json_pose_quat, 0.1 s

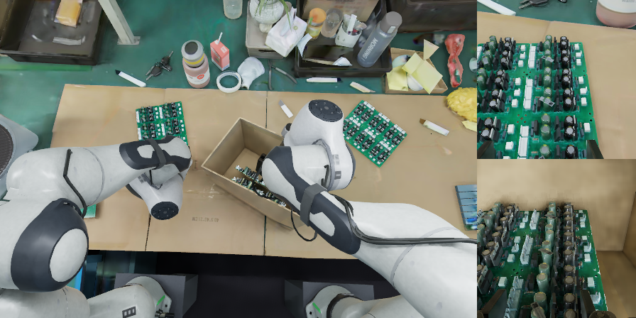R 351 -87 193, -24 17 -95, -49 -87 -3, 64. L 502 261 50, 72 17 -68, 23 -97 0, 79. Camera 164 7 1073, 28 1 -96, 4 -100 0
{"right": {"position": [0.351, -0.087, 0.193], "rotation": [0.053, -0.957, 0.249, 0.140], "gripper": 0.064}, "left": {"position": [0.502, 0.261, 0.050], "rotation": [0.047, -0.909, -0.108, -0.399], "gripper": 0.079}}

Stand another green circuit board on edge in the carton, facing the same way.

{"right": {"position": [0.344, -0.094, 0.192], "rotation": [0.047, -0.964, 0.224, 0.133], "gripper": 0.025}, "left": {"rotation": [0.047, -0.910, -0.107, -0.399], "gripper": 0.078}}
